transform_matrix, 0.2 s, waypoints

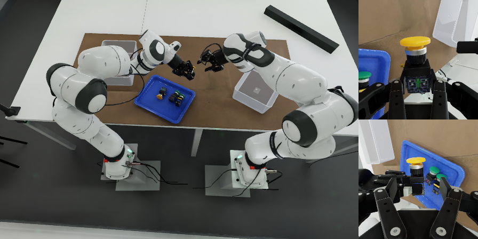R 432 -80 243, 13 70 -70, -14 -69 -71, 67. L 404 -17 191, -14 -69 -71, -14 -69 71, 39. Camera -301 4 1078, 43 3 -90, 5 -100 -1
right matrix: 0.981 -0.138 0.133 0.432 -0.192 -0.690 0.698 -0.080 -0.005 -0.711 -0.703 0.243; gripper: 0.067
left matrix: 0.980 -0.144 -0.137 0.404 -0.199 -0.693 -0.693 -0.017 0.005 0.707 -0.707 0.191; gripper: 0.039

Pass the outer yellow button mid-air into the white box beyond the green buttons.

right matrix: 0.981 -0.139 0.132 0.433 -0.192 -0.690 0.698 -0.075 -0.006 -0.711 -0.703 0.239
left matrix: 0.980 -0.145 -0.137 0.404 -0.199 -0.693 -0.693 -0.017 0.005 0.706 -0.708 0.191; gripper: 0.000
